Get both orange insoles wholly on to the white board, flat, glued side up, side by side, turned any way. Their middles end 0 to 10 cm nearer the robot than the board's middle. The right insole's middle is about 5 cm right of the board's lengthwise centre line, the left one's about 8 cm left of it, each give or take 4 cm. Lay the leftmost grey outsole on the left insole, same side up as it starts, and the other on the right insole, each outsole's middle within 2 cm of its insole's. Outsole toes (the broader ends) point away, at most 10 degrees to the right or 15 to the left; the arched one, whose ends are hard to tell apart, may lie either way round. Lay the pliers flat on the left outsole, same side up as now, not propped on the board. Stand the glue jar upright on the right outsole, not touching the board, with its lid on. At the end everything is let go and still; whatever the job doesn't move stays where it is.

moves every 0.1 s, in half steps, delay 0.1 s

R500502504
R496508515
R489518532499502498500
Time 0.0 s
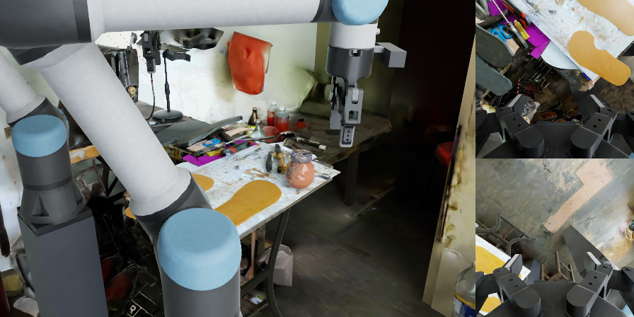C524 R547576444496600498500498400085 L445571559503600502501502400085

R480530554
R465544579500502496500
R450558602499504494500
R430570621501504493500
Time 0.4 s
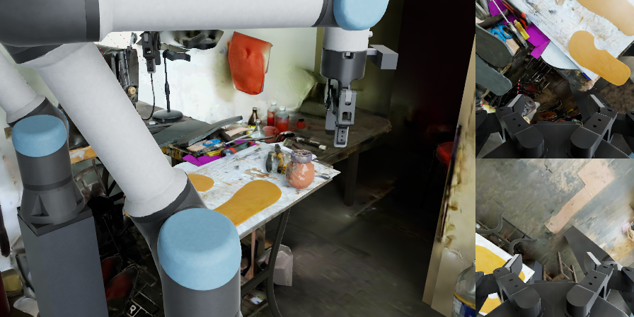C524 R546579449498600498499498400085 L445571559503600502501502400085

R407582637501504493500
R382592647503506492500
R353600650503506492500
R325606648505506493500
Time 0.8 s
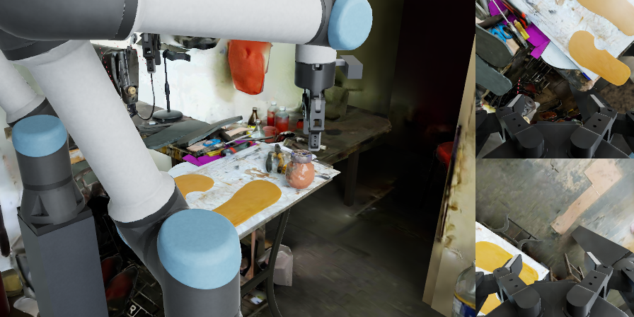C524 R534589468502600499497499400085 L445571559503600502501502400085

R356584611505506496500
R334588601505506496500
R312592590507506496500
R279602581507506496500
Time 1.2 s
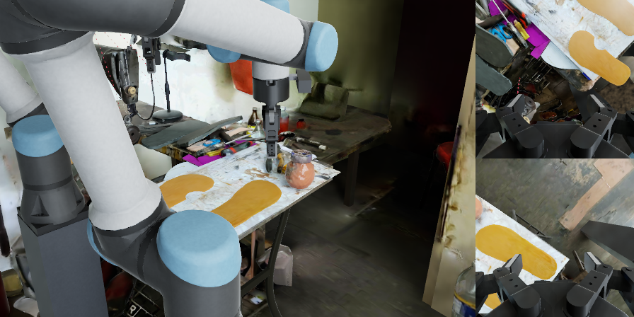C524 R517598481504600501494501400085 L445571559503600502501502400085

R319582558507504496500
R300586542508504498500
R287588524509504500500
R264594509509506500500
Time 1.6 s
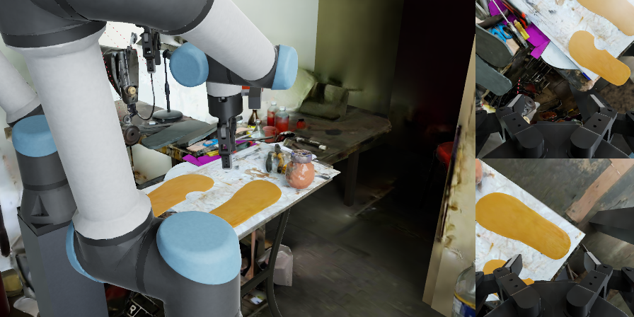C524 R491610491505600505492506400085 L445571559503600502501502400085

R310576499507504501500
R306576481507504501500
R307574465508504503500
R302576450509504505500
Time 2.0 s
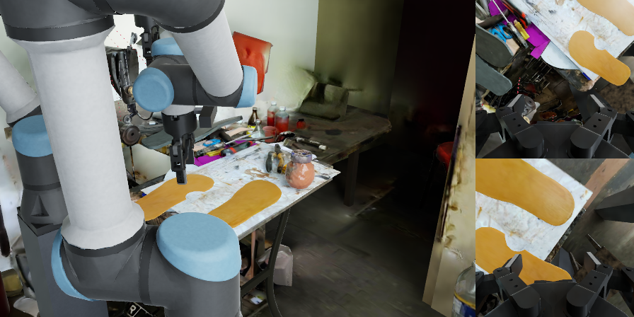C524 R466619491505599509490509401085 L445571559503600502501502400085

R306574439509506505500
R322568431507504505500
R348560430504504505500
R380548436504504505500
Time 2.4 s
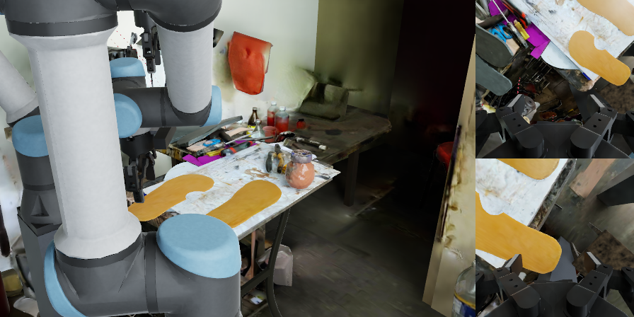C524 R443627485503599513488513402085 L445571559503600502501502400085

R413536449
R447524464
R471516476
R486510485
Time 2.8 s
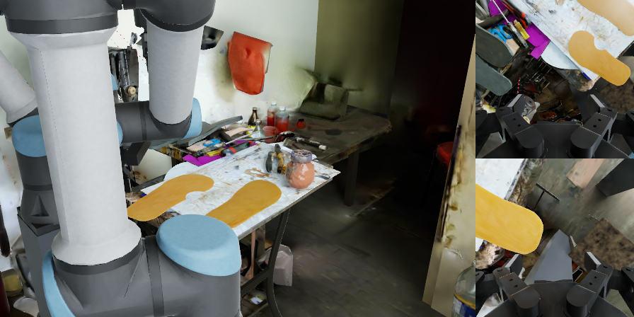C524 R433631479502599514487514402085 L445571559503600502501502400085

R494508492
R497506495
R500504496
R500504496
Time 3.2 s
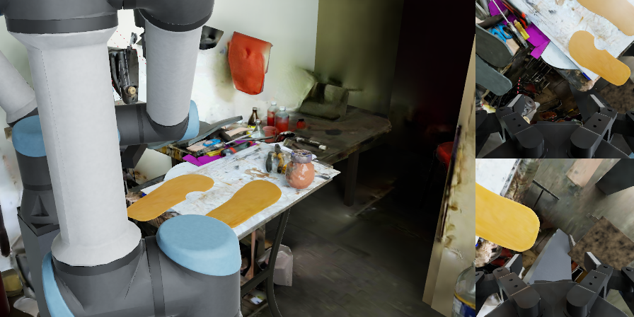C524 R432631479502599514487514402085 L445571559503600502501502400085

R500502496
hold
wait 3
R502502504513506496460
R504504507528514489460
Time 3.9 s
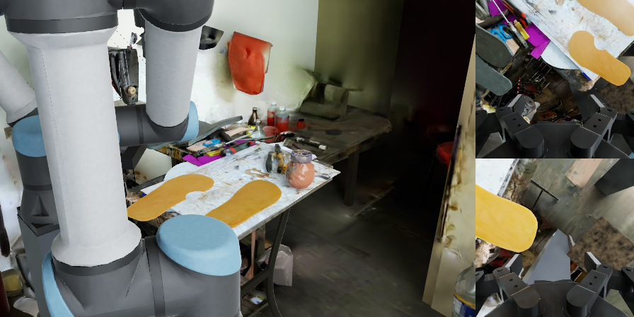C524 R432632478502599514486514402085 L445571559503600502501502400085

R505506511541520484460
R506508513551524482490
R506510513557526479460
R506512513559526480462
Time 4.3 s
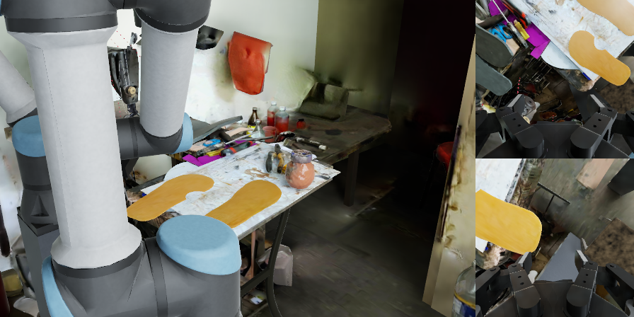C524 R433633479511595530480532407047 L445571559503600502501502400085

R506514513559528480475
R505514511559528480477
R505516511559528480485
R505518511559528480500
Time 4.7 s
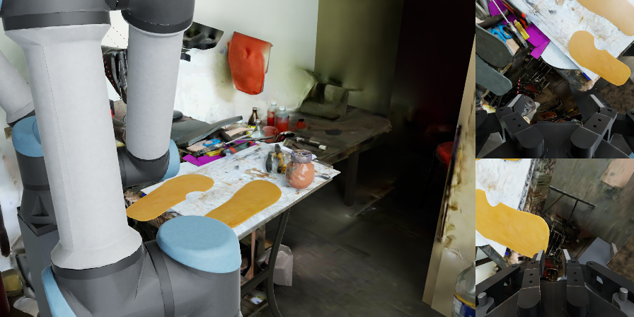C524 R434635481524583550474555421022 L445571559503600502501502400085

R507520510559528480500
R507522510561528479500
R507526510561528479500
R507528510561528479500
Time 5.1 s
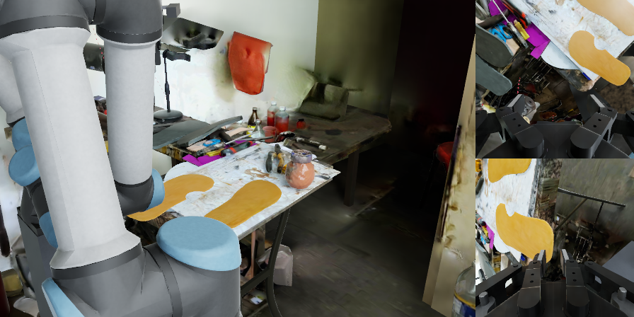C524 R435638482538566565472575440022 L445571559503600502501502400085

R504530509561528479500
R504532509559526480500
R508528512546520484500
R511522517531514490500
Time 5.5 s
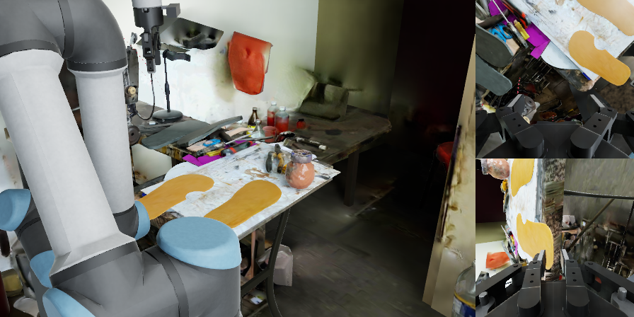C524 R435641484549547573474588461022 L445571559503600502501502400085

R516516523517508494500
R521510530510504497500
R522506531
R519502529
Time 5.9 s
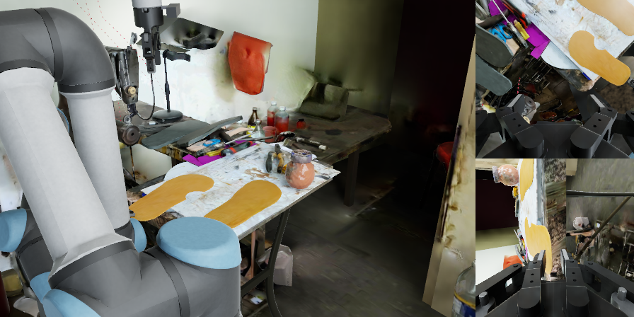C524 R437643486554538575475592471022 L445571559503600502501502400085

R516502523
R511500517
R506500513
R504500507500500500478
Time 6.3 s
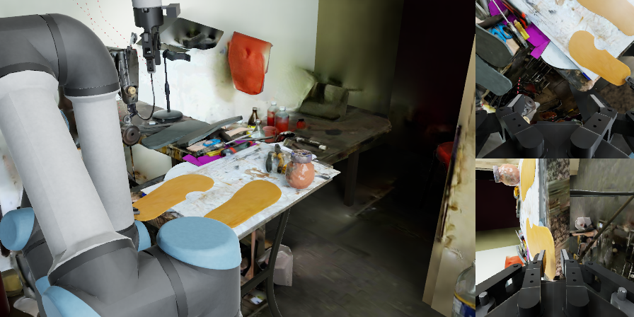C524 R439643489554537575476593472022 L445571559503600502501502400085

R503500505500500500478
R502502504500500500478
R500502504
R499502503500500500489
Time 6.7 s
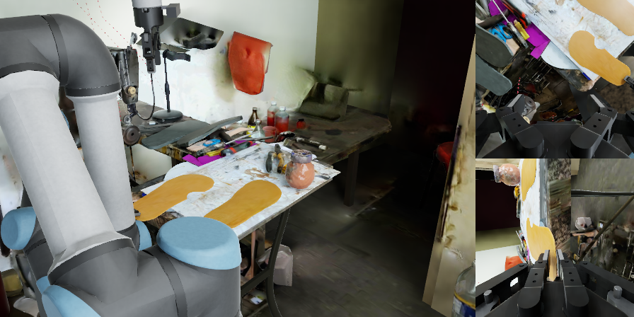C524 R440643489554537575476593472007 L445571559503600502501502400085

R499502503498500501493
R501502502498500501493
R500502500498500501493
hold
hold
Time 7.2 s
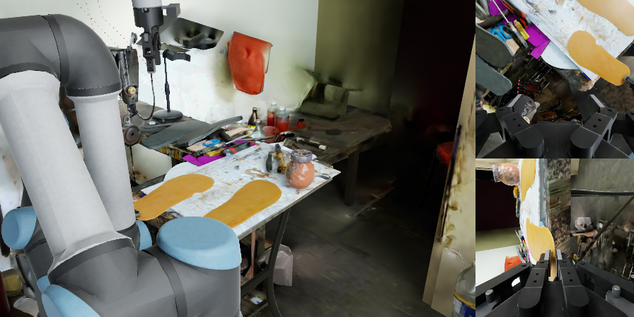C524 R440643489554537575475593472007 L445571559503600502501502400085

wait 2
R500486500502500499493
R501474502505500497493
R501462502507500496493
R504454503509500496493
R504450503511500495493
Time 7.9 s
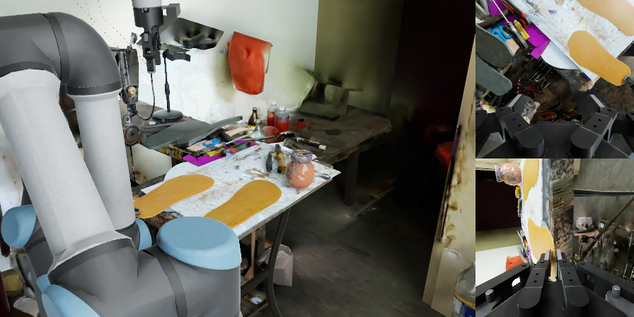C524 R440641490554536576476593473007 L445571559503600502501502400085

R501448502511500495493
R501456502509500496494
R501456502509500496494
R501454502509500496495
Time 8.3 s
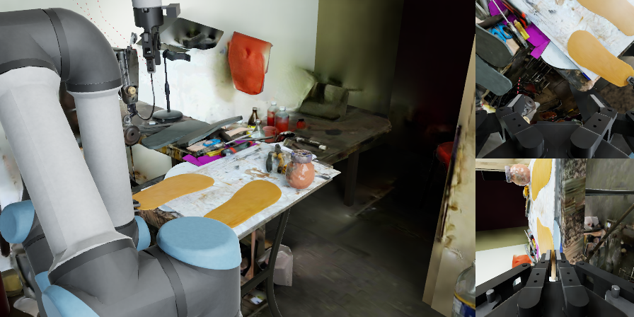C524 R440636490555532577478595476005 L445571559503600502501502400085

R501450502509500496495
R501448502511500495496
R501446502511500495496
R501444502511500495496
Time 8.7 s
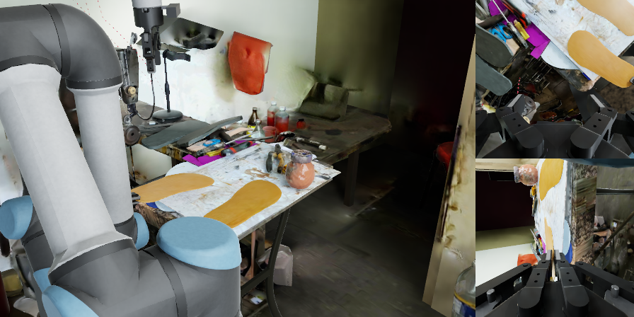C524 R441630490556528578480596479004 L445571559503600502501502400085

R499456503509502496497
R498466501507502496497
R498478501
R500486500
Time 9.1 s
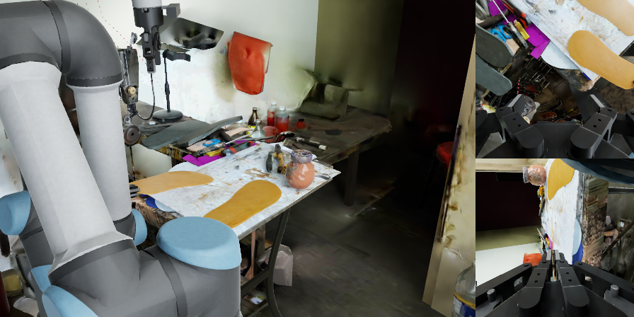C524 R441626491557525578482597482003 L445571559503600502501502400085

R499490498
R499492498
R499494498
R499496498
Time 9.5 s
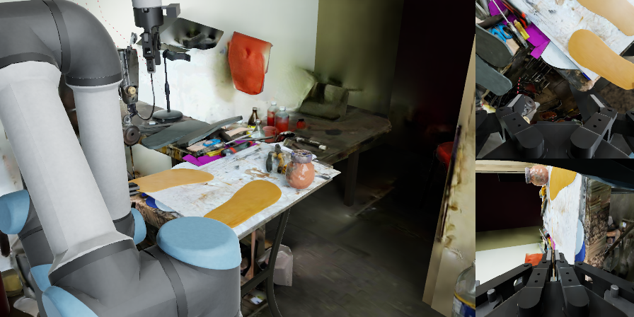C524 R441625491557524578482597483003 L445571559503600502501502400085

hold
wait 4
R507502510 L506494504500496500500
R516500519 L510488506500490500500
R523500529 L516482510500486500500
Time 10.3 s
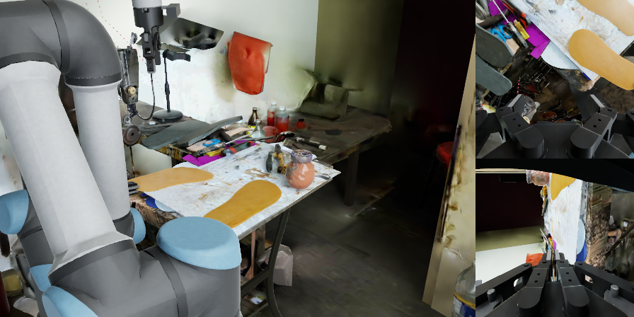C524 R441624491557524579482597484003 L446571559503600502502502400085

R530502534498502501497 L520478513500482500500
R531502536 L520474514500480500500
R534502537 L521474516500480500500
R533502535496502502497 L521474516500480500500
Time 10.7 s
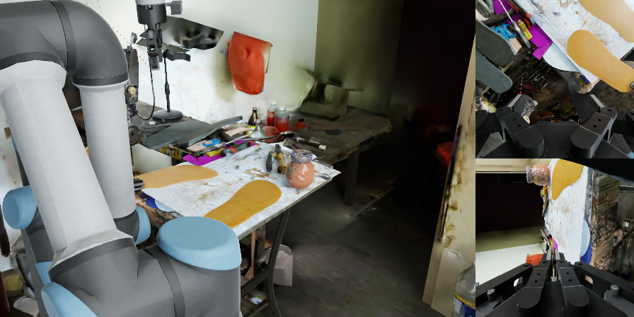C524 R444624495557524578481597484003 L448569560502600502509502400085

R534504537 L521474516500480500500
R534504537 L521472516500480500500
R534502537498504501497 L521472516500480500500
R535502539 L522472518500480500500
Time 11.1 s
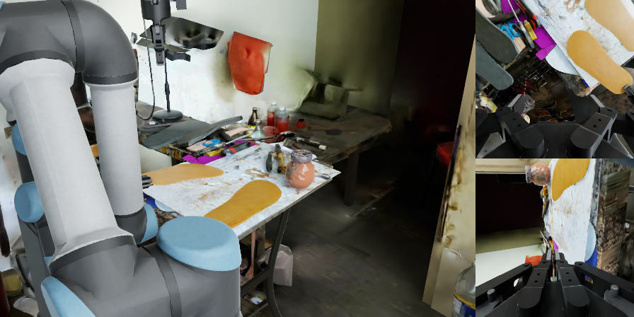C524 R448624499558525578481597483003 L450566562502600502517501402085

R535502539 L522472518500480500500
R535502539 L522472518500480500500
R532502538498502501497 L521472516500480500500
R532502538 L521472516500480500500
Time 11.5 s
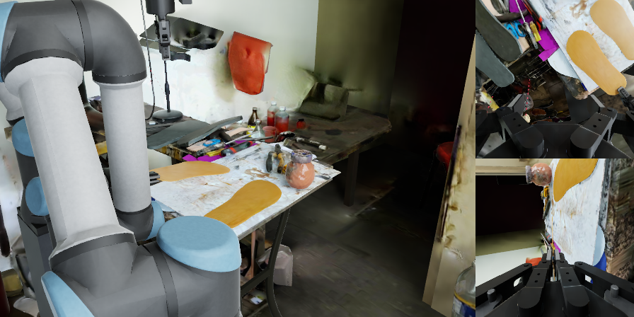C524 R452624504559526577480597483003 L453563564501600502525501403085

R534502537496504502497 L521472516499480498500
R534502537 L521472516499480498500
R534502537 L522472518499480498500
R535502539 L524472517500478500500
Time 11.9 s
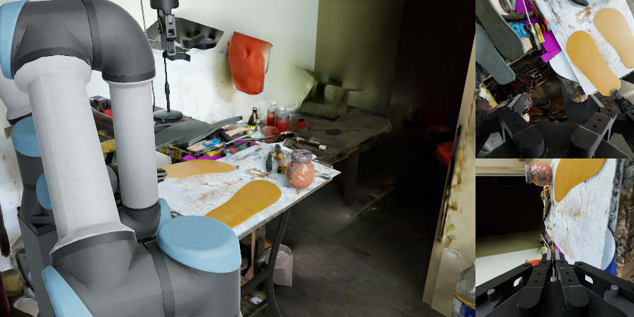C524 R456624508559527576479596482003 L455560565501600501533501406085

R535500539 L524472517500478500500
R534500537498502501497 L523474515500480500500
R531508536 L521474516500480500500
R529518532 L521472516500480500500
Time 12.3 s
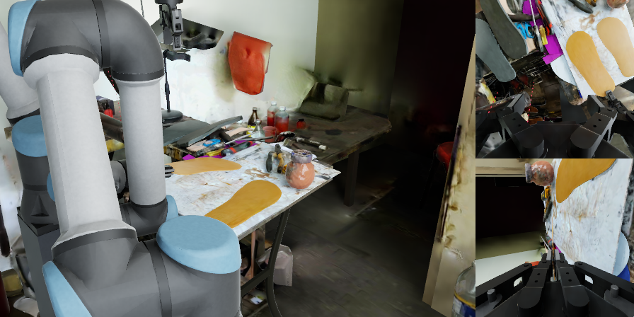C524 R459624513560527575479596482003 L458557567501600501541501409085

R527526532 L521472516500480500500
R520524523 L518478514500484500500
R513532514495502503497 L518478514500484500500
R507538505488500508497 L518478514500484500500
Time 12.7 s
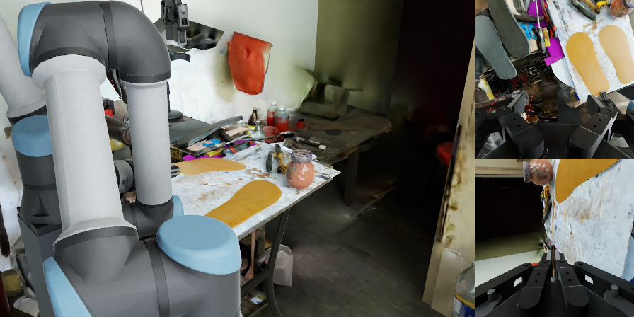C524 R462625516560527575479596482003 L460555569501600501547501412085

R502546499486500512497 L519476515500482500500
R498544496484500512497 L518476514500482500500
R497546495482500513497 L519476515500482500500
R496548493480500514497 L519474515500482500500
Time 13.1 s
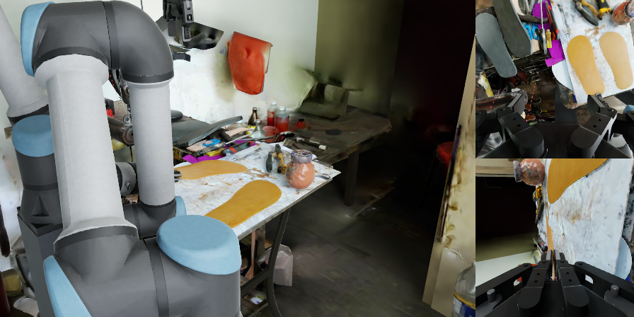C524 R462630516559534574474594477004 L462552570500600501554501416085

R496550493480500514496 L521474516499480498500
R498548492482500513496 L519476515499482498500
R499536494486502512517 L514482511499486498500
R500526496490502507516 L511486508500492500500
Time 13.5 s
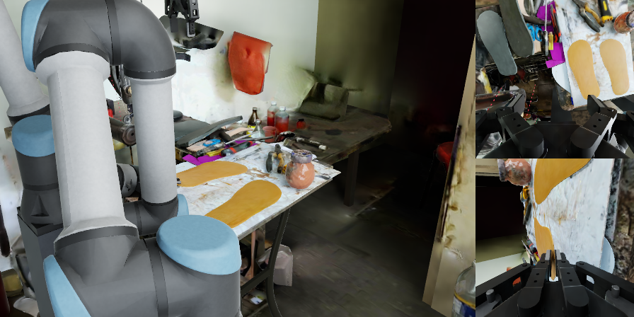C524 R461636515556543571469590470006 L464550572500600501560500420085

R501516497493502504516 L507490505
R501510497496500502516 L504494503
R501506497498500501509 L502496504
R502504499 L501496502
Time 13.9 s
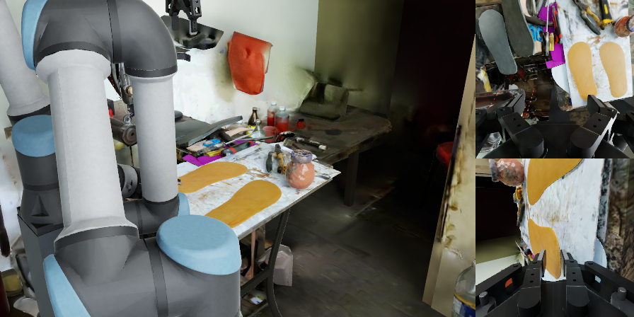C524 R461637515556545570468589468022 L465549572500600501561501421085

R502504499
hold
hold
hold
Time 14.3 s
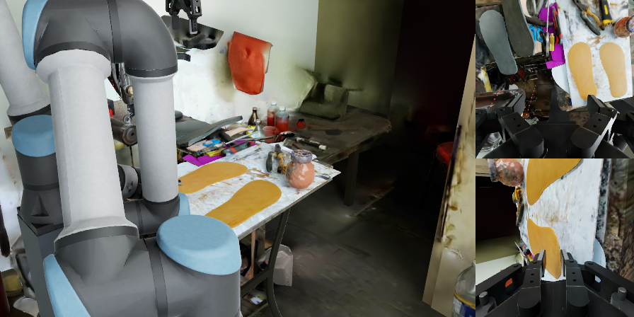C524 R461637515556545569467589468022 L465548572500600501561501421085

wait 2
R494498492 L504496503500496500500
R488496486 L509492505500492500500
R483496479 L512488507500488500500
R481494476 L513486509498488501500
R480492477 L513486509498488501500
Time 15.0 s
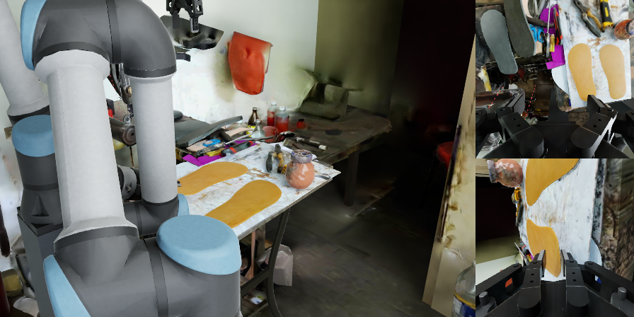C524 R460638513556545569467589468022 L466547573500600501564501423085

R480492477 L513486509498488501500
R481492480 L512488507500488500500
R484492481 L510488506500490500500
R485492483 L509490505500492500500
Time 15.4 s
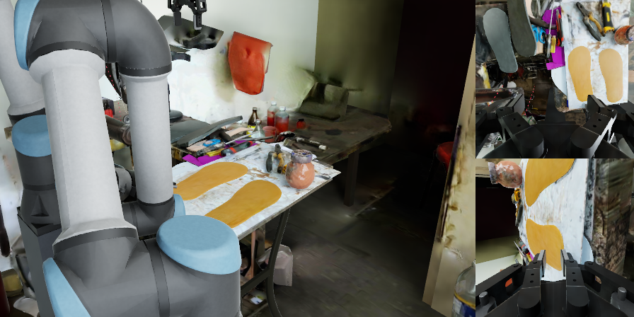C524 R458637510556546569467589468022 L468546574500600500568500426085

R489490487496498502500 L507490505500492500500
R492488493495494503500 L507492505500492500500
R494486496490492503500 L507492505500494500500
R495484498490492503500 L506494504500494500500
